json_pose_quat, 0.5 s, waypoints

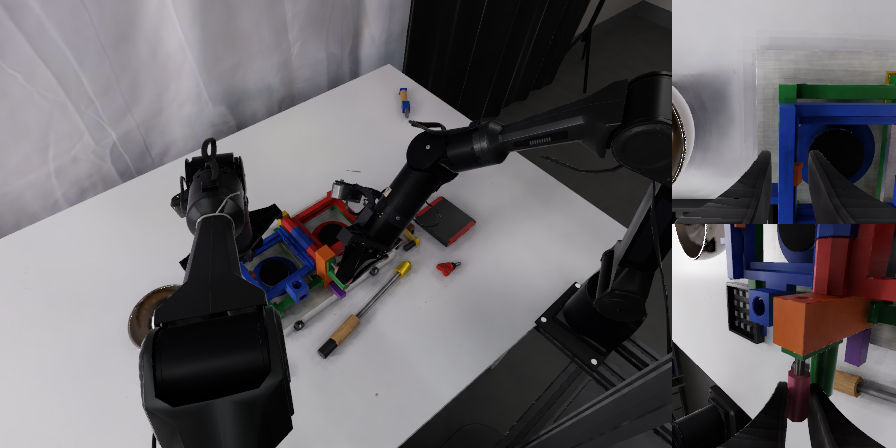R 272 0 109, -2 71 -70, 2 -70 -71, 12. L 401 123 108, 15 -2 -99, 4 -100 3, 23. Camera 0 227 697, 49 -37 -79, -60 -80 0
{"right": {"position": [0.272, 0.000, 0.109], "rotation": [0.385, -0.923, -0.012, 0.008], "gripper": 0.012}, "left": {"position": [0.401, 0.123, 0.108], "rotation": [0.011, 0.997, 0.021, 0.077], "gripper": 0.023}}

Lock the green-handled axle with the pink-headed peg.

{"right": {"position": [0.291, -0.002, 0.109], "rotation": [0.381, -0.925, -0.016, 0.006], "gripper": 0.000}, "left": {"rotation": [0.010, 0.996, 0.019, 0.081], "gripper": 0.022}}
